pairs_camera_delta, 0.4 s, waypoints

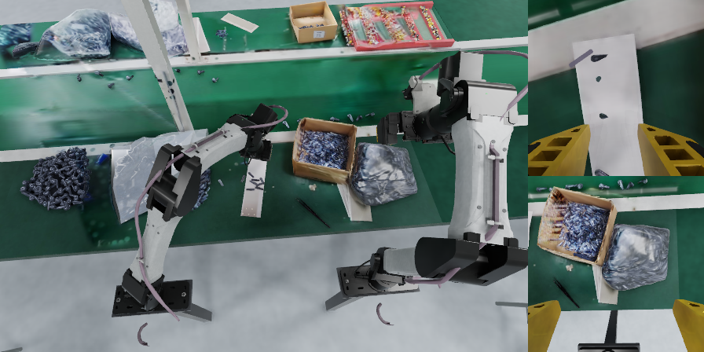R 332 -98 688, -3 6 100, 100 -4 3, 94. L -21 -78 994, 9 15 99, 98 16 -11, 39. Camera 871, -3 -49 -87

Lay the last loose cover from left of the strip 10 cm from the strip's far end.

R: position x=+0 y=+0 z=+0 rotation rx=+0.1 ry=+0.0 rz=+0.0 | L: position x=-26 y=+26 z=-38 rotation rx=-4.7 ry=+8.8 rz=+44.3 grip=+1
